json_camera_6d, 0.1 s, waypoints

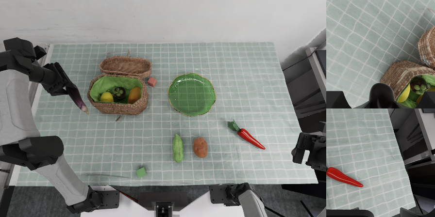R 496 164 521, 33 -16 93, 94 13 -31, 74. L -393 -76 644, 3 1 100, 83 -56 -2, 37. Camera 755, 0 -33 -94
{"right": {"position": [0.496, 0.164, 0.521], "rotation": [0.073, -0.978, -0.198, 0.941, 0.133, -0.311], "gripper": 0.074}, "left": {"position": [-0.393, -0.076, 0.644], "rotation": [-0.554, -0.832, 0.030, 0.832, -0.555, -0.019], "gripper": 0.037}}

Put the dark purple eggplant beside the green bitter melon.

{"right": {"position": [0.496, 0.164, 0.521], "rotation": [0.070, -0.977, -0.203, 0.940, 0.133, -0.313], "gripper": 0.074}, "left": {"position": [-0.324, -0.061, 0.608], "rotation": [-0.550, -0.835, 0.012, 0.834, -0.550, -0.031], "gripper": 0.000}}
